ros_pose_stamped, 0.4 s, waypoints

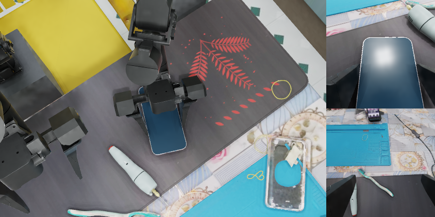R 355 -226 262, 73 0 -68, 1 -100 1, 86. L 324 -2 28, 69 -26 -67, -34 -94 1, 73. Camera 480 -109 875, -22 14 -97, 55 84 0
right_pose: {position: {x: 0.3548, y: -0.2261, z: 0.2619}, orientation: {x: 0.916, y: 0.005, z: 0.401, w: 0.001}}
right_gripper: {position: 0.0860}
left_pose: {position: {x: 0.3236, y: -0.0019, z: 0.0275}, orientation: {x: 0.901, y: -0.155, z: 0.398, w: 0.074}}
left_gripper: {position: 0.0732}

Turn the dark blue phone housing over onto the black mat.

right_pose: {position: {x: 0.3547, y: -0.2261, z: 0.2617}, orientation: {x: 0.916, y: 0.005, z: 0.400, w: 0.001}}
left_pose: {position: {x: 0.3235, y: -0.0012, z: 0.0182}, orientation: {x: 0.902, y: -0.156, z: 0.396, w: 0.072}}
left_gripper: {position: 0.0693}
